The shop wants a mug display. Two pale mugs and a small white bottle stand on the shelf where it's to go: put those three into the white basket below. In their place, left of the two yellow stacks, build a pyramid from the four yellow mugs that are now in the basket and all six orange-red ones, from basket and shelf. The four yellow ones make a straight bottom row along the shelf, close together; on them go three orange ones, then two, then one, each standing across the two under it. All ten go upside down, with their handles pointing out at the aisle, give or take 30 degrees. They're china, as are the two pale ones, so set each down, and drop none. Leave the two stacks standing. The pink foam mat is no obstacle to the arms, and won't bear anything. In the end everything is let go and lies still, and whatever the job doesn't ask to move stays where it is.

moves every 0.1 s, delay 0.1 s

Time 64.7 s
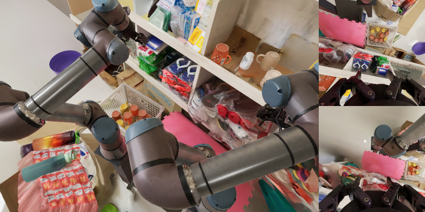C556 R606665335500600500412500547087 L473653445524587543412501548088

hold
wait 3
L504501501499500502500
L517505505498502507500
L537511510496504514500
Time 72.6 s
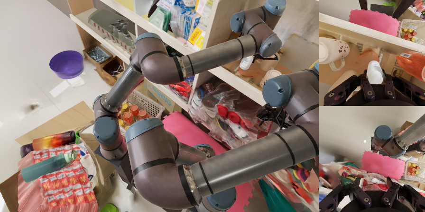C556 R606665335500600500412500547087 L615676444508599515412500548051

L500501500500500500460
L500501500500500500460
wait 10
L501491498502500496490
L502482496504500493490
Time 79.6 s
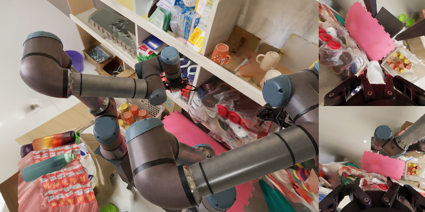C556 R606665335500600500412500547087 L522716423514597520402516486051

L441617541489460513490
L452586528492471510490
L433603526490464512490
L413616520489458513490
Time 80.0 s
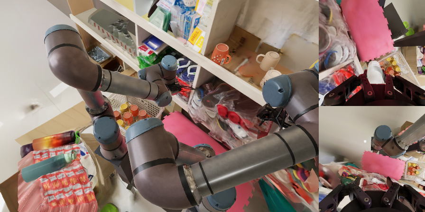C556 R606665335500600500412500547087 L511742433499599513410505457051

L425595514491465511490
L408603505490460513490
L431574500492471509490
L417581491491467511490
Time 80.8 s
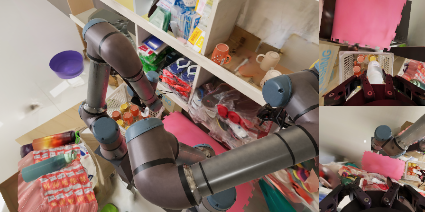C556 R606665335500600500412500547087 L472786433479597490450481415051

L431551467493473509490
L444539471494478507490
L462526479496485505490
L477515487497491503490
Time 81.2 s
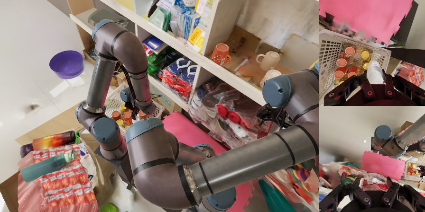C556 R606665335500600500412500547087 L456798426475595479472473408051

L488508493498496502490
L494504496
L497502498
hold
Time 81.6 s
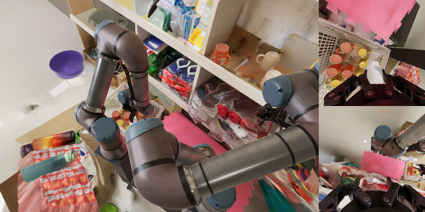C556 R606665335500600500412500547087 L452801424475594476477471407051

hold
hold
hold
hold
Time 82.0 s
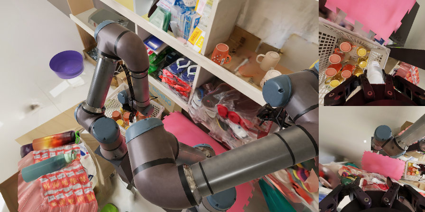C556 R606665335500600500412500547087 L452801424474594476477470407051

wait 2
L503503504502498499490
L507514513504494499490
L512531527507487499490
L516552541511480499490
L517574553514473498490
L515593559517467498490
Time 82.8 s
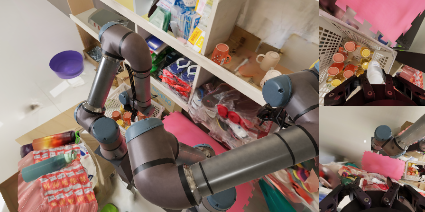C556 R606665335500600500412500547087 L454807429477595478486475404051

L509608560519463497490
L501616555519461496490
L493617546518461496490
L487610535517464496490
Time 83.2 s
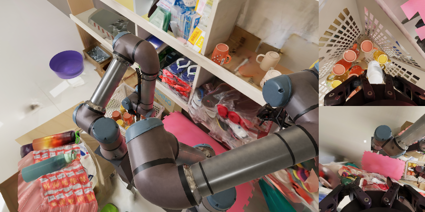C556 R606665335500600500412500547087 L457831444484598487514490402051

L484595523514469496490
L485572514511477497490
L489548507507485498490
L493528503504491499490
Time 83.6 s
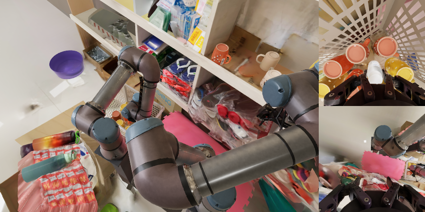C556 R606665335500600500412500547087 L454855451490599496539500408051

L496514501502495499490
L498507501
L499503500
L499501500
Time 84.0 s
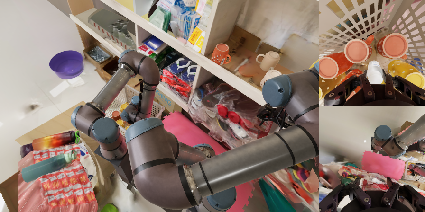C556 R606665335500600500412500547087 L453860451490600498545502411051

hold
hold
hold
hold
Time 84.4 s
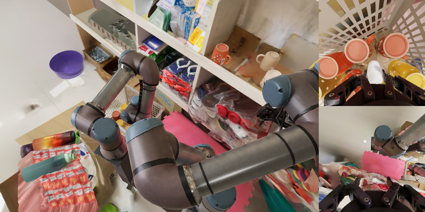C556 R606665335500600500412500547087 L453860451491600498545502411051

L500500500498500502490
L501501501496500505490
L501501501494500507490
L503501503495501507490
L502500503496501505490
L502500503498500503490
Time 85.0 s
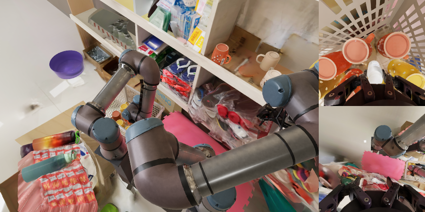C556 R606665335500600500412500547087 L452861451486599494545501411051

L502499502
L502499502
L502499502
L501499502
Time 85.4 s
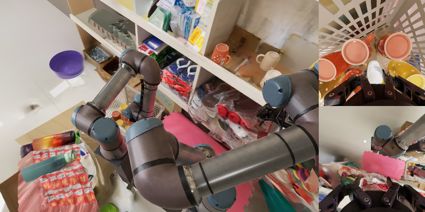C556 R606665335500600500412500547087 L453861451484598492545500411051

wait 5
L500501500
L499502500
L499503499
L499503499
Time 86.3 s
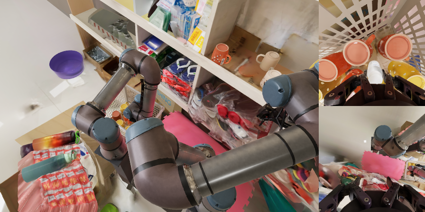C556 R606665335500600500412500547087 L453860452484598493545501411051

L499504498
L499504498
L499503498
L499503499
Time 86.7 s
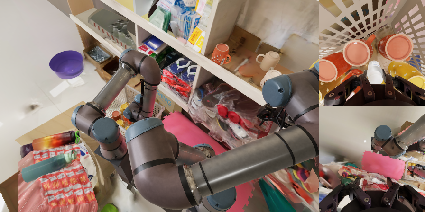C556 R606665335500600500412500547087 L453861452484599493545501411051

L499503499
L499503499
L500503498
L500503498
L500502499
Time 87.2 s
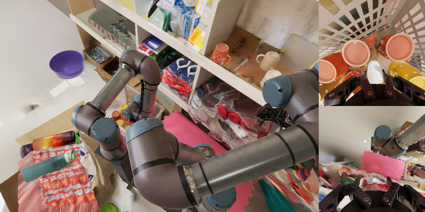C556 R606665335500600500412500547087 L453862452484599493545501411051

L500502499
hold
L500502500
hold
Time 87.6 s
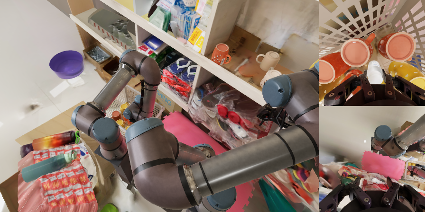C556 R606665335500600500412500547087 L453862451484598493545500411051

hold
L501501500
L501501500
L500500500
hold
L500499500
L500498499
L500497499
L500496499
L500495499
L501495500
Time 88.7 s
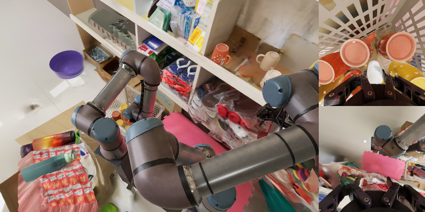C556 R606665335500600500412500547087 L453863451484598492545500411051

L501496501
L501497501
L501498501
L501498500
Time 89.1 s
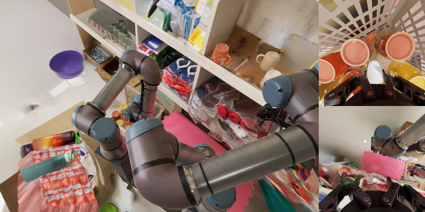C556 R606665335500600500412500547087 L453862451484598492545500411051

L501498500
hold
hold
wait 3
L500501500500500500538
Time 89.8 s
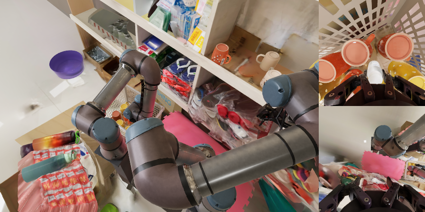C556 R606665335500600500412500547087 L453862451484598493545500411051

L500501500500500500538
L500500500500500500538
L500500500500500500538
L500500500500500500535
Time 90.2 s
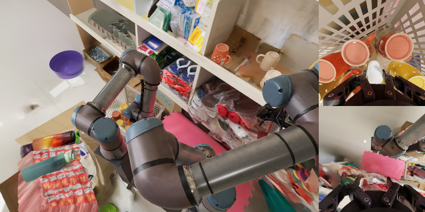C556 R606665335500600500412500547087 L453862451484598493545500411062

L500500500500500500517
hold
hold
hold
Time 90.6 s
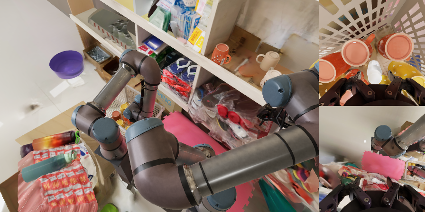C556 R606665335500600500412500547087 L453862451484598492545500411088

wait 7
L498492496497497501500
L496484492493494502500
L493479486489489503500
L489476480485485505500
L487477476483482506500
L485478474482480508500
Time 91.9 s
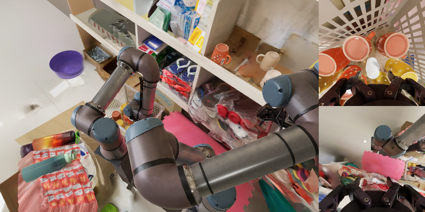C556 R606665335500600500412500547087 L451858448483597483552494415088

L485480475484480509500
L486483479486481509500
L487486481488482509500
L490490487492486507500
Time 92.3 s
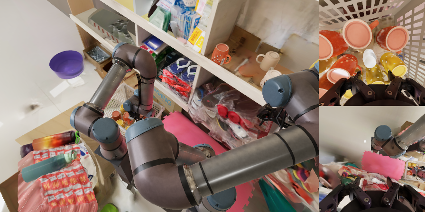C556 R606665335500600500412500547087 L448853442481592467566487426088

L491492488493487508500
L491493490494488508500
L491493490494488508500
L491494491495489508500
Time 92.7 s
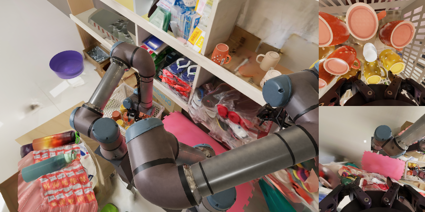C556 R606665335500600500412500547087 L445851439479588458575487435088

L493495493496491506500
L494496494496492506500
L494496495497492506500
L494497495497492506500
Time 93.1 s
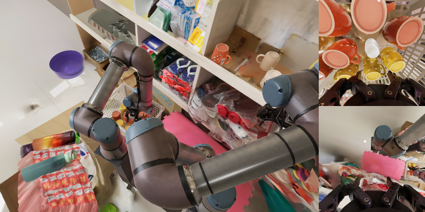C556 R606665335500600500412500547087 L444850436477585453580489442088

L494497495497492506500
L494497495497492506500
L495497495497493506500
L496497496498494505500
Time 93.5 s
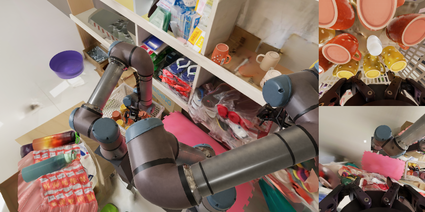C556 R606665335500600500412500547087 L442849435476583449585492447088

L496498496498495505500
L496498497498495504500
L496498497499495504500
L496498497499496504500
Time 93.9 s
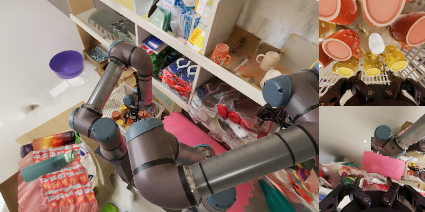C556 R606665335500600500412500547087 L441849434476581447587494451088

L497499497499496503500
L497499497499496503500
L497499497498496503500
L497499497498496503500
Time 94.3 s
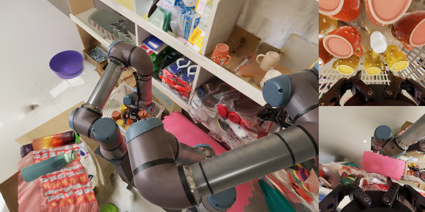C556 R606665335500600500412500547087 L441848433475580445589496454088

L497499496498496503500
L496499496498496503500
L496499496498496504500
L496499496499496504500
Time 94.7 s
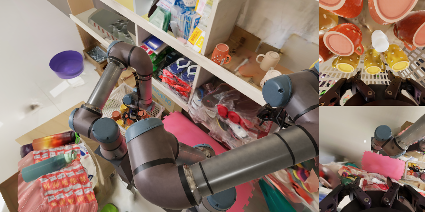C556 R606665335500600500412500547087 L440848433475578443591498458088

L497499497499497503500
L497500497499498502500
L498500498
L498500499
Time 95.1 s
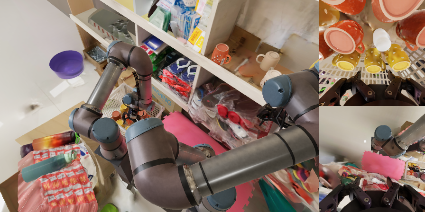C556 R606665335500600500412500547087 L440848432475577442592500460088

hold
hold
hold
hold
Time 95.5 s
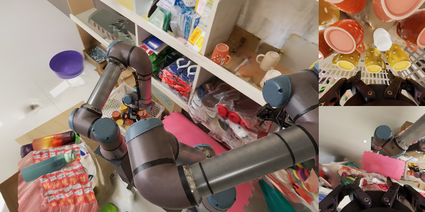C556 R606665335500600500412500547087 L439848432475577441592500460088

hold
L498508496
L495523490
L493530487
L494526489
L495519492
L497511496
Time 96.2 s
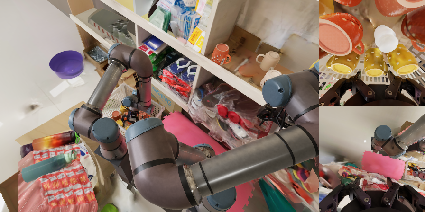C556 R606665335500600500412500547087 L438853429474576441592500460088

L499505498
L500502500
hold
hold
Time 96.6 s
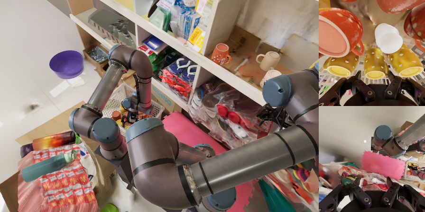C556 R606665335500600500412500547087 L437855428474577441592500460088

hold
L500500500500500500460
L500500500500500500460
L500500500500500500460
hold
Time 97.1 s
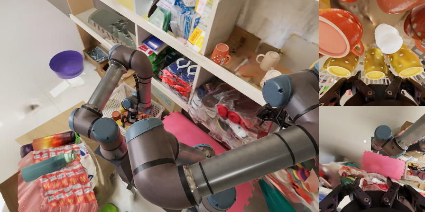C556 R606665335500600500412500547087 L437855428475577441592500460082

L500500500500500500460
L500500500500500500460
L501492501500502500460
L501484502500504500460
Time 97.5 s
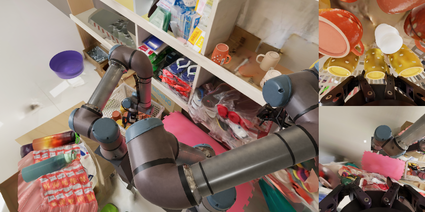C556 R606665335500600500412500547087 L437855428474577441592500460061

L503472505499508500490
L504462508499512500490
L506452511498517499490
L508445514498521499490
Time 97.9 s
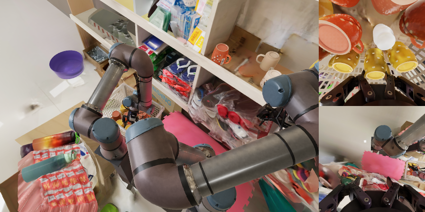C556 R606665335500600500412500547087 L438850429471576442589500455061

L510439516498525498490
L512434517497528497490
L515432517497531497490
L517430517496532497490
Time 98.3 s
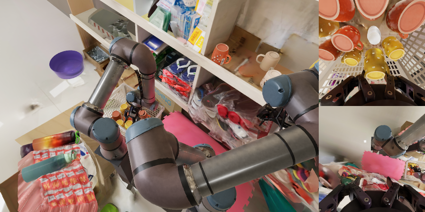C556 R606665335500600500412500547087 L440836433462576447579497438061

L521429516496533496490
L523429515496533496490
L527428514496533495490
L530428512495533494490
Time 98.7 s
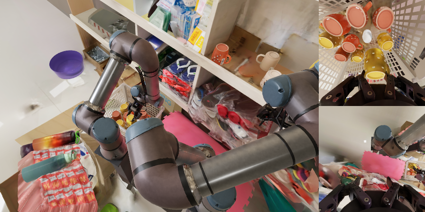C556 R606665335500600500412500547087 L445819437451576457559493420061

L534429511495533493490
L537429509495532493490
L540430508495532492490
L542430507495532492490
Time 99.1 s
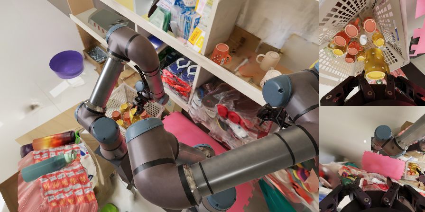C556 R606665335500600500412500547087 L453802440445577468535487407061

L544431505495532491490
L545432504496532491490
L546433503496532491490
L546433502497533492490
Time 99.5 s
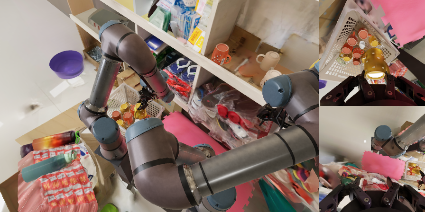C556 R606665335500600500412500547087 L462788442444580479511482402061

L546434502497533492490
L546434501498533493490
L545434501499533493490
L545435500499533493490
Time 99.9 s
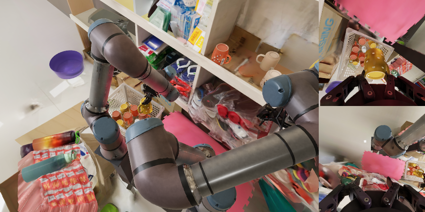C556 R606665335500600500412500547087 L475770443446584493480479404061

L545435500500533494490
L545435499500533494490
L546434498500533494490
L547433497501533494490
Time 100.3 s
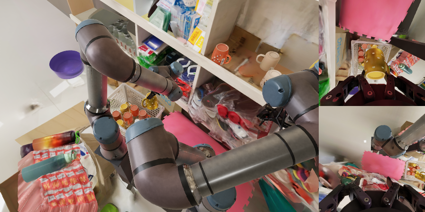C556 R606665335500600500412500547087 L484757443450586506456480412061

L548432496501533494490
L549432495501533494490
L550431494501533493490
L551430493501533493490
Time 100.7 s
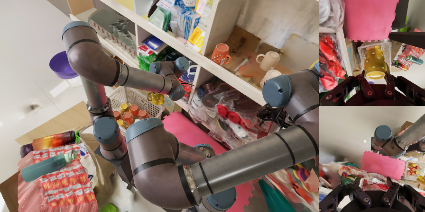C556 R606665335500600500412500547087 L496741443458589519433484428061

L553429491501533492490
L554428490502533492490
L555428489502532491490
L555429489502531491490
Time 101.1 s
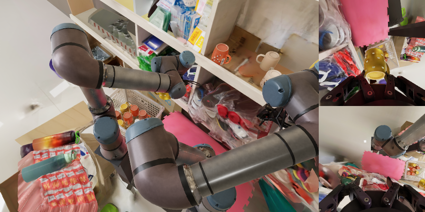C556 R606665335500600500412500547087 L508724441470591529415489449061

L554430489502529491490
L553431489503528491490
L555429489503528490490
L558427488504528490490
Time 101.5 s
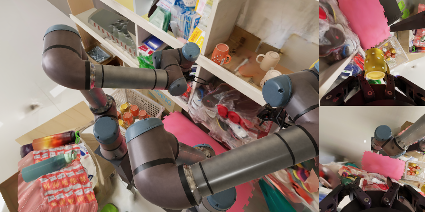C556 R606665335500600500412500547087 L523706439487592537403497475061

L545443491503521491490
L547441491504521491490
L549439492505521490490
L555433492507522489490
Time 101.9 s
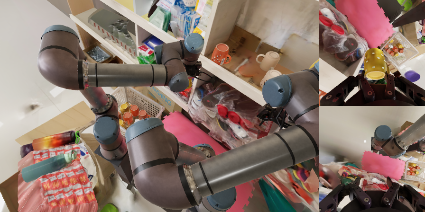C556 R606665335500600500412500547087 L536691436502591541400505495061

L561428493508522488490
L547443495506517490490
L548443496507516490490
L549444496507515490490
